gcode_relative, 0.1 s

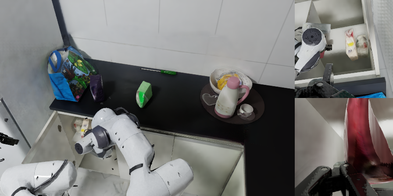R 609 123 -324, 74 -35 -58, 42 91 -1, 42. L 206 451 166, 44 -17 -88, 34 94 -1, 88. Camera -384 -193 1058, 70 5 -71, 6 -100 0

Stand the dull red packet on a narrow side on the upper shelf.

T1 G91 G1 X4.2 Y-1.5 Z0.0 A0.0 B0.0 C0.0 S2.9
